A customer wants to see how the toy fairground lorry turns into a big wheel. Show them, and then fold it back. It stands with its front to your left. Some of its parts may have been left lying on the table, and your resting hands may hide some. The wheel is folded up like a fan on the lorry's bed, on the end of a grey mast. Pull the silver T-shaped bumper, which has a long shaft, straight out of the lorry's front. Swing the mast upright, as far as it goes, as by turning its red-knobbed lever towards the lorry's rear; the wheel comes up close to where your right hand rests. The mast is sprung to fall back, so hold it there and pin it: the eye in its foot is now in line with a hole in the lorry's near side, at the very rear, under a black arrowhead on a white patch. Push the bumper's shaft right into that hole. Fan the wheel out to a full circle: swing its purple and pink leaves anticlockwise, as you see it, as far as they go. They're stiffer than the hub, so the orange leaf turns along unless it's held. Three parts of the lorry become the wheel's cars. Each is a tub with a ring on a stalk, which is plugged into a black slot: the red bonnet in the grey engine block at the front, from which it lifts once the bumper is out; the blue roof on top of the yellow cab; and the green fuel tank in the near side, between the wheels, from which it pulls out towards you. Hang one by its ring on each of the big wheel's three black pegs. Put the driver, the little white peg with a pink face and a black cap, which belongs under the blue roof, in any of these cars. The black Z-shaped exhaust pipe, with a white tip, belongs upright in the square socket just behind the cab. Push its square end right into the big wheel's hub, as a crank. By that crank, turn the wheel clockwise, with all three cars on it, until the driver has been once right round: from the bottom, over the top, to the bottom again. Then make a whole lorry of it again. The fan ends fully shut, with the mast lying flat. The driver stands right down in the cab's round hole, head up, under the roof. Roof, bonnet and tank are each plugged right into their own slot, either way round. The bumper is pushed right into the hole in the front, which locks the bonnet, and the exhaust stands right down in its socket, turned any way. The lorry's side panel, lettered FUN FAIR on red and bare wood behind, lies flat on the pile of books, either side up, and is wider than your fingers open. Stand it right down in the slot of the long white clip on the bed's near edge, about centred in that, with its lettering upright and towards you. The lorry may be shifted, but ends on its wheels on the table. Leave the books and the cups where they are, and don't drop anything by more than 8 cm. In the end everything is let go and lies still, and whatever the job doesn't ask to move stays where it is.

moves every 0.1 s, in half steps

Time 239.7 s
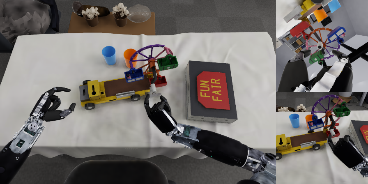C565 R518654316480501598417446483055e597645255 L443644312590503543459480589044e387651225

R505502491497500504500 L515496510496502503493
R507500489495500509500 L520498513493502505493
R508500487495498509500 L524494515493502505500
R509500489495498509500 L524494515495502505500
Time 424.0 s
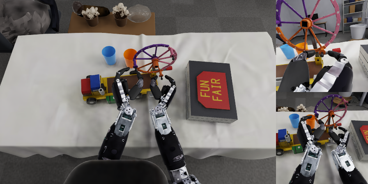C565 R526663343486500599598515514031e543677242 L497644339542484589411475537032e464676244

L503498508498498500500
L503500504
L502498502
hold
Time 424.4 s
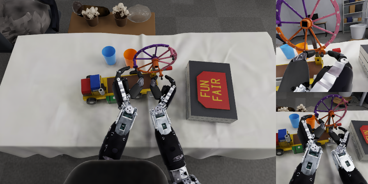C565 R526663343486500599598515514031e543676242 L497644339541485590410475537032e465676245

hold
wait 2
R501500510 L501498510
R501500510e499498508 L499498510e492496513
R502500514502502498500 L500494516
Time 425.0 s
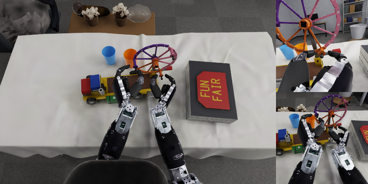C565 R526664345487500599598515513031e543676243 L497644341541485590410475537032e464675247

R502502512 L500496516
R501500508e501498508 L501496508e493496511
R502500512 L506496513
R501500510e510496513 L506496511e502494512
